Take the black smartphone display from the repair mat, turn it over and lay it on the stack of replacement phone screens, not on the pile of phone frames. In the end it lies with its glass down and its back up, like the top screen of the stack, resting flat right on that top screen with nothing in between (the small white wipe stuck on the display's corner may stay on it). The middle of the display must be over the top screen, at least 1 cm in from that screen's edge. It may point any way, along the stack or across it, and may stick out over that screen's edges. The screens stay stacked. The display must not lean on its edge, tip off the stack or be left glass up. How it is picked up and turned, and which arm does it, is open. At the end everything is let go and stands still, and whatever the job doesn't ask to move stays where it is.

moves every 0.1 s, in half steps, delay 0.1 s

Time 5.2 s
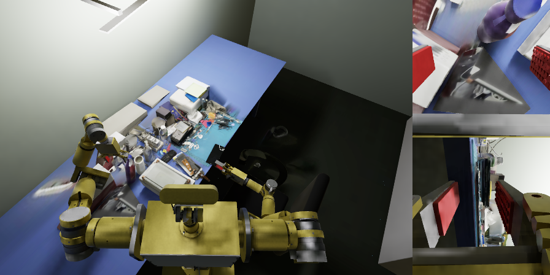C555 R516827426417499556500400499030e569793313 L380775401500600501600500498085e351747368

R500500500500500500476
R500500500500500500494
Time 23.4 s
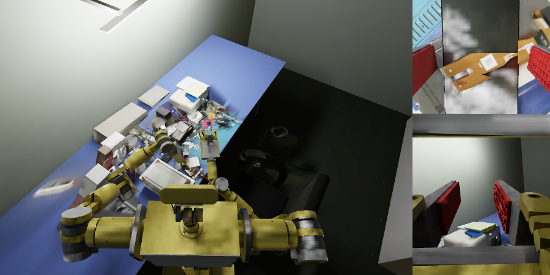C555 R501745447492474596599511511034e564793318 L472822424534594506519500402081e387760370

L502472501
L502482501
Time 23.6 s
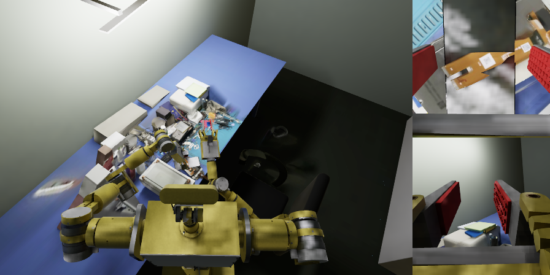C555 R501745447492474596599511511034e564793318 L471820424533594506518500402081e387759370

L502494501
hold
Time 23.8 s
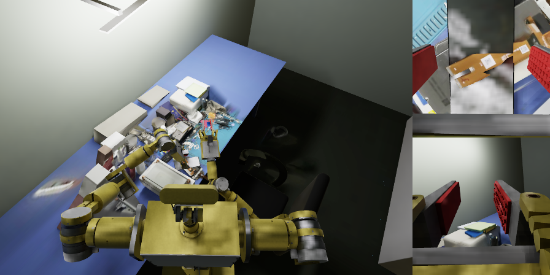C555 R501745447492474596599511511034e564793318 L472819424533594507518500402081e387758371

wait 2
L515468505e515480511
L544404510e544442529
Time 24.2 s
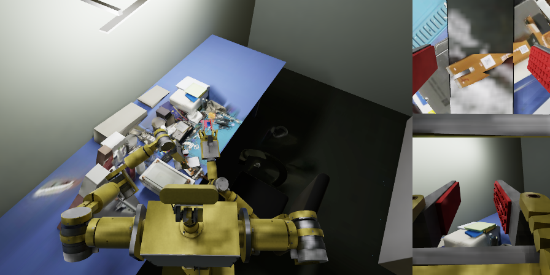C555 R501745447492474596599511511034e564793318 L472818424533594506518500402081e389757372

L551388509e550432530
L529440505e526464515
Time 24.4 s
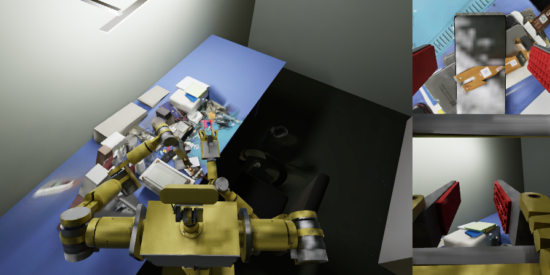C555 R501745447492474596599511511034e564793318 L477807425533594506518500402082e393751374

L505488503
hold
